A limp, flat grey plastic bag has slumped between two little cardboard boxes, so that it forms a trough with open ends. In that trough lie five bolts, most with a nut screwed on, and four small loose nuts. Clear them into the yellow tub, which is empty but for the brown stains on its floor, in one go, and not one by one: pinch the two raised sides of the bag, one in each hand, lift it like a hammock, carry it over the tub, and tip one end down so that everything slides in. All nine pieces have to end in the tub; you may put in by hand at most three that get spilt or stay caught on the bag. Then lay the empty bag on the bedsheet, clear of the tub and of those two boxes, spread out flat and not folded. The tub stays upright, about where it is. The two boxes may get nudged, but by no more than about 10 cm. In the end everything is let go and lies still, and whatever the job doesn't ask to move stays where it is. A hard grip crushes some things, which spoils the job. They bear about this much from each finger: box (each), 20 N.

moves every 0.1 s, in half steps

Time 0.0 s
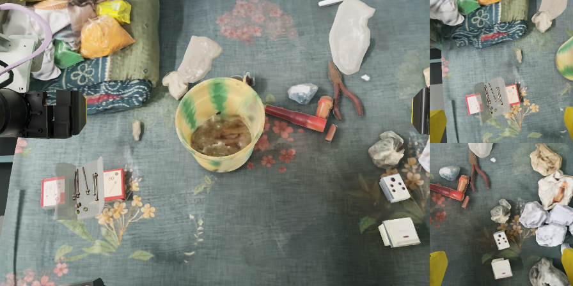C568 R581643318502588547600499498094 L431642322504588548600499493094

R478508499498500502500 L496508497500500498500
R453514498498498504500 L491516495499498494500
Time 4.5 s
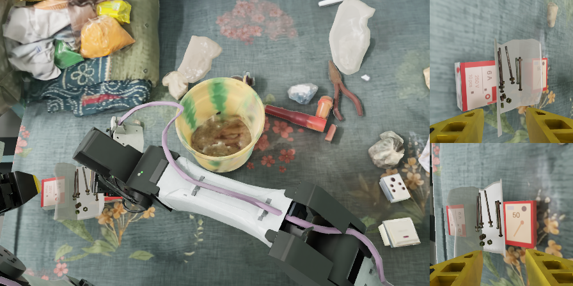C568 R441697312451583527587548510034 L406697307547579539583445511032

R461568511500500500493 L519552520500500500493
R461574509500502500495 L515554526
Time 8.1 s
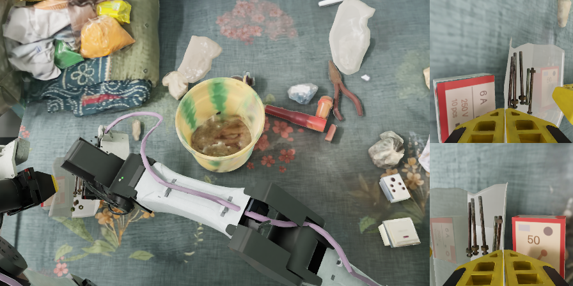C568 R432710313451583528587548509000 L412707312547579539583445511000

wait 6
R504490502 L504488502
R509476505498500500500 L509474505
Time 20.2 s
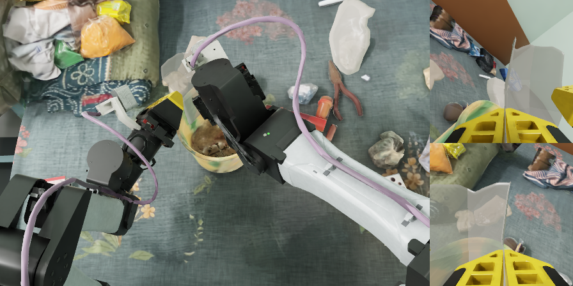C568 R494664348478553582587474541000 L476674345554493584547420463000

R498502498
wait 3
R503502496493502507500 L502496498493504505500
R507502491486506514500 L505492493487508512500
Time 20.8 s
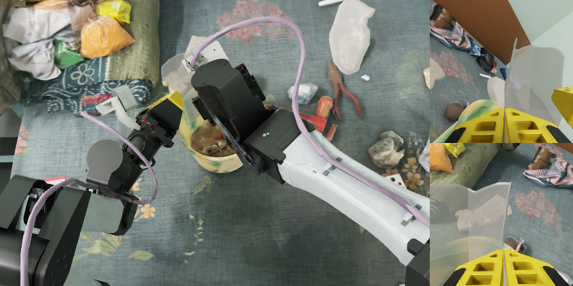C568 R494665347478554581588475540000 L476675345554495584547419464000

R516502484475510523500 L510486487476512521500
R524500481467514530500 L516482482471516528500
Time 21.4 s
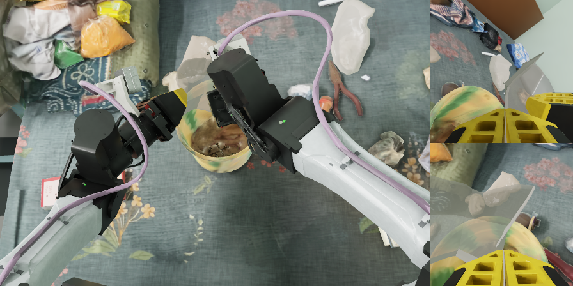C568 R499668344474568569594502533000 L481666340563519575556422472000

R545492440455504542500 L534526446444508537500
R544490432455500544500 L533524440446502539500
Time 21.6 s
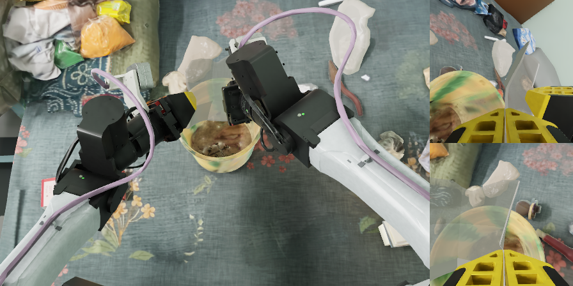C568 R504667341470572562595514529000 L485664337565531570560423478000

R552494417455494544500 L535526425446496537500
R555498407455488544500 L540528415448492539500
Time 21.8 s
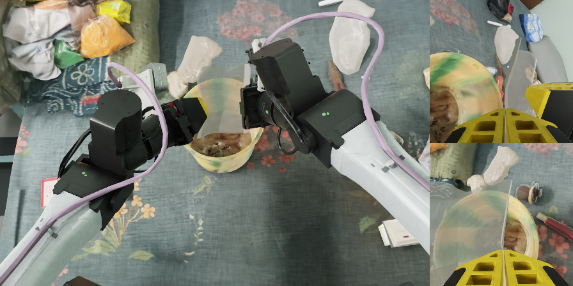C568 R510668337464576554593526526000 L491663332564542565565425484000

R563500392461482545500 L548530399452484534500
R568496383467476544500 L551530389457476529500
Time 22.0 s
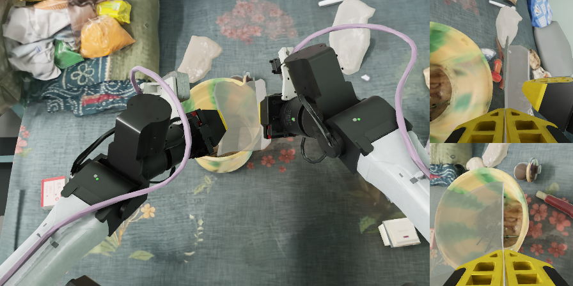C568 R517670330457578545590537522000 L499663324563551559569428489000

R572500378473472544500 L549538387465470526500
R568500381481468541500 L541546392469464524500
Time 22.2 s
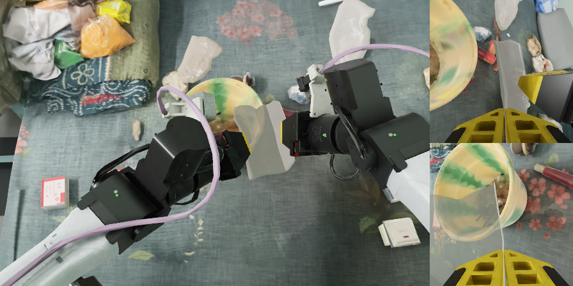C568 R523672323451578539587544521000 L505663316561555557570429493000

R559524390485466538500 L533572407471462524500
R554548397488468532500 L528594418472462522500
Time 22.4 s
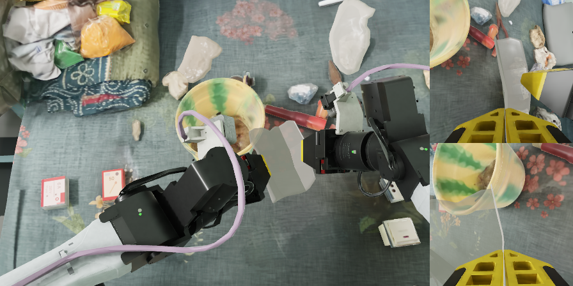C568 R532676313442576530581554520000 L514667305556561555572431502000

R534578419491470525500 L511624440476466519500
R518594435494472521500 L499642458480470515500
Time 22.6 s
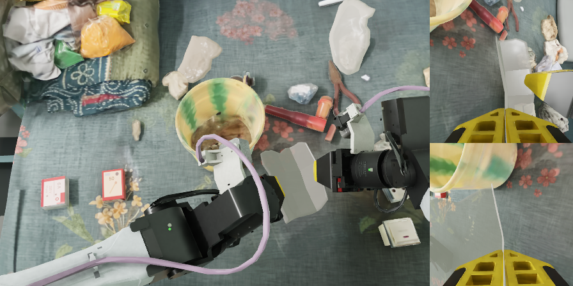C568 R536684307438575522579559518000 L517675299552566554574434510000

R507606459500478516500 L487656477483476510500
R501612476502482514500 L490654487486480504500
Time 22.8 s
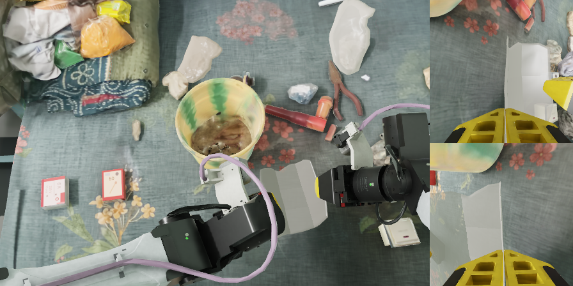C568 R537694303436575516576562519000 L516690296546572551577438517000

R499602488503486512500 L498622496492484497500
R500590498507490507500 L504592502497488492500
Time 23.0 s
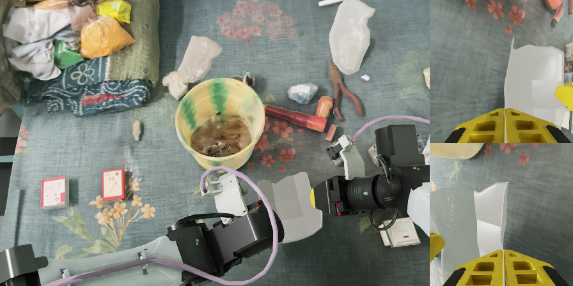C568 R537704301434574512575564519000 L515702295544575550577440522000

R503568506511494505500 L507562507499490492500
R501552506511494505500 L505548507501492492500
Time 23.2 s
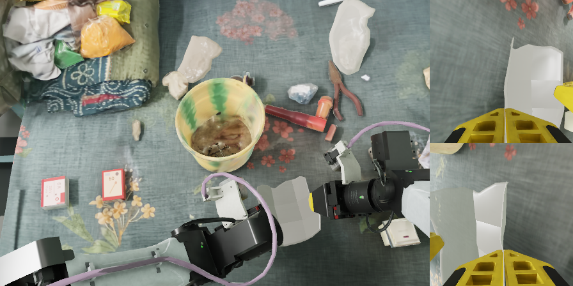C568 R537710301434574511574564520000 L516708294545575549576439523000

R500534504511496505500 L505530507501494494500
R500522502509496505500 L503518508502496496500
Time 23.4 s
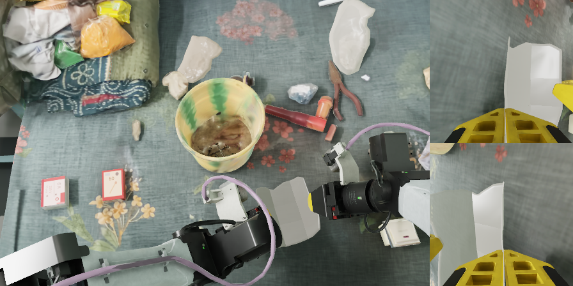C568 R538713302434574512574563521000 L516710295545574550575438524000

R500510496507496505500 L503508506
R499506492 L500504504
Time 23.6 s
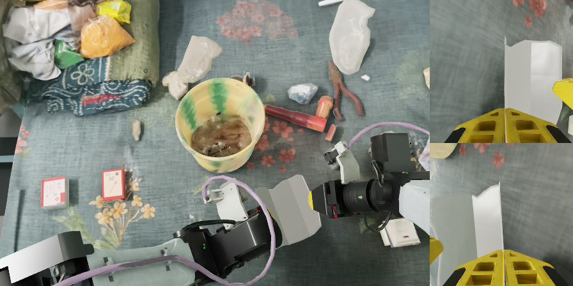C568 R538713303433573514574563522000 L516711295546574550574438524000

R499506488 L498502504
R498506486 L498502502
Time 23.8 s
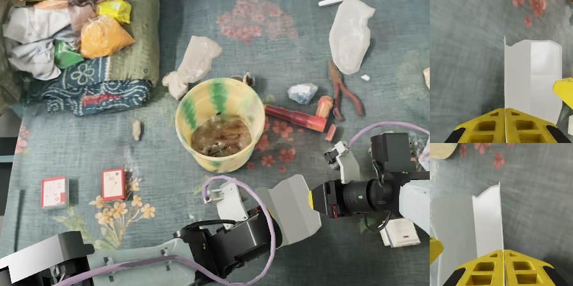C568 R538713303433573514574563522000 L516711295546574550574438524000

R498506484 L498502502
R498506484 L498502502
